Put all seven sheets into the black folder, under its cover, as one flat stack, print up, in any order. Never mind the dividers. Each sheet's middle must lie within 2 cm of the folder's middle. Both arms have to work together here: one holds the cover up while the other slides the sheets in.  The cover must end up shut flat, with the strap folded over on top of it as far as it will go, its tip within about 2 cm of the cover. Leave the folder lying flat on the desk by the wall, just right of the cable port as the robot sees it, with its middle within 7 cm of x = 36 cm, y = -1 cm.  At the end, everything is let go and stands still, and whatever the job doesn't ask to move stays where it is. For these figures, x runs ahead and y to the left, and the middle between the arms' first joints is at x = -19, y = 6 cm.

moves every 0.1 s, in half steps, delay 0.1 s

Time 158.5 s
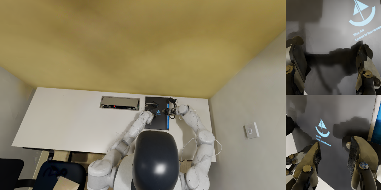C565 R550830363440577522578562495040e602740282 L524836360528587541583500444071e460768271

R515450494
R534428499500498500511 L496472501e481500507
R544424499500500500511 L494442499e475502506
R559426499500502498522 L475422498504502501510
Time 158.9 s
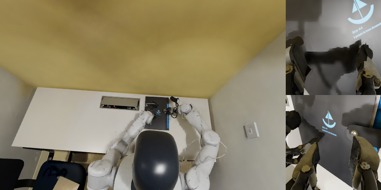C565 R556818361440577521578562494049e609734280 L523831359527587540583500444071e457769271

R562424496502500500516 L460418488502500500510
R567426500502500500524 L445424482502500498516
R568426497500500500517 L443424483502500498511
R540454500500500500510 L455444485502500500517
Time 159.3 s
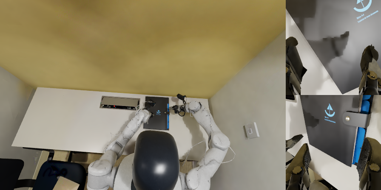C565 R566805360440577520578562495074e616728276 L515817356528587541583500444086e450771269

R514484502 L474462492502500500512
L483476493500500500507
L483480497
L487484496
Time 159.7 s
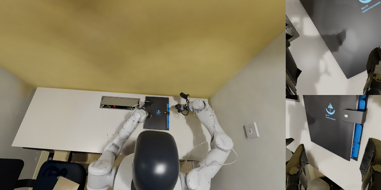C565 R570801361440577521578562495080e618726275 L509809354527587541583500444100e444771268

L489488498e477496506
L491490497e475494508
L490488500
L493488497
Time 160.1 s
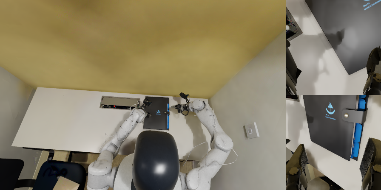C565 R570801361440577521578562495080e618726275 L507808354527587541583500444100e441771269

L493490497
L494492499
L496494499e483494507
L496498501e483494507
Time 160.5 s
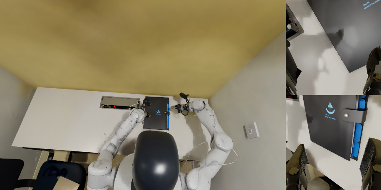C565 R570801361440577521578562495080e618726275 L507806353528587541583500444100e440771269

L496498503
hold
hold
hold
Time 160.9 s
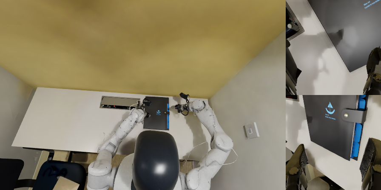C565 R570801361440577521578562495080e618726275 L506806353527587541583500444100e438770270

hold
hold
hold
hold
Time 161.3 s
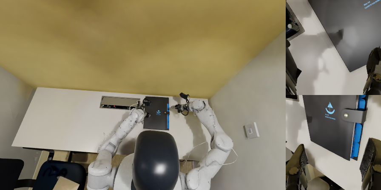C565 R570801361440577521578562495080e618726275 L506806353527587541583500444100e438770270

hold
hold
hold
hold
